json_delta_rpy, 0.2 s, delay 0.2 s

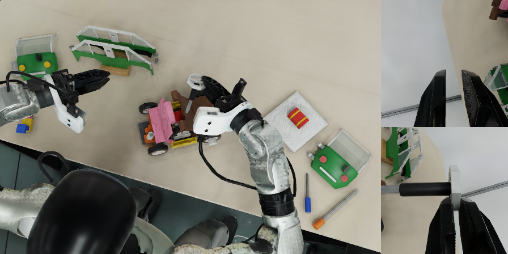R 351 -44 252, 52 83 -20, 48 -9 87, 7. L 284 146 254, 69 -66 -30, -23 18 -96, 16. Camera 55 -128 928, 28 11 -95, 36 -93 0

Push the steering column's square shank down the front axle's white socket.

{"right": {"position": {"x": -2.8, "y": 3.5, "z": 2.2}, "rotation": {"roll": -0.9, "pitch": -1.8, "yaw": 1.4}, "grip": 0.00}}
